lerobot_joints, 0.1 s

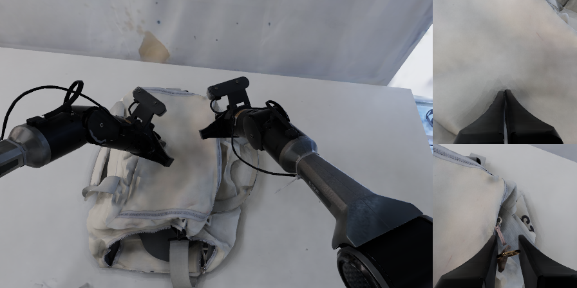R joints 33 122 -94 3 24 -2, 483 6 120, 57 36 -74, 54 -84 0, 23. L joints -18 98 -63 -19 30 29, 392 148 119, 43 -26 -87, -53 -85 -1, 0. Camera 83 -32 640, 53 8 -84, 15 -99 0
{"right_j1.pos": 32.9, "right_j2.pos": 121.9, "right_j3.pos": -93.6, "right_j4.pos": 2.8, "right_j5.pos": 23.9, "right_j6.pos": -2.0, "right_grip.pos": 23, "left_j1.pos": -18.3, "left_j2.pos": 98.1, "left_j3.pos": -63.4, "left_j4.pos": -19.2, "left_j5.pos": 30.3, "left_j6.pos": 29.4, "left_grip.pos": 0}

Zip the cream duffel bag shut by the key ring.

{"right_j1.pos": 33.8, "right_j2.pos": 116.4, "right_j3.pos": -84.7, "right_j4.pos": 3.7, "right_j5.pos": 20.8, "right_j6.pos": -3.0, "right_grip.pos": 0, "left_j1.pos": -18.1, "left_j2.pos": 98.9, "left_j3.pos": -62.9, "left_j4.pos": -19.3, "left_j5.pos": 31.0, "left_j6.pos": 29.5, "left_grip.pos": 0}
